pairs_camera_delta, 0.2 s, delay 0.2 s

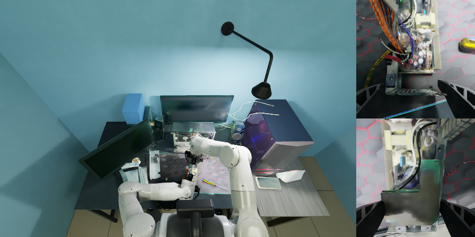R 129 309 1197, 3 58 81, -96 -21 19, 68. L 72 462 1084, 13 29 95, 96 21 -19, 68. Camera 1165, -1 -65 -76

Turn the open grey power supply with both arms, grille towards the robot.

R: position x=-5 y=-1 z=+1 rotation rx=+0.3 ry=-2.1 rz=-2.2 grip=-42 | L: position x=+5 y=+0 z=-1 rotation rx=+0.3 ry=-2.0 rz=-2.2 grip=-41
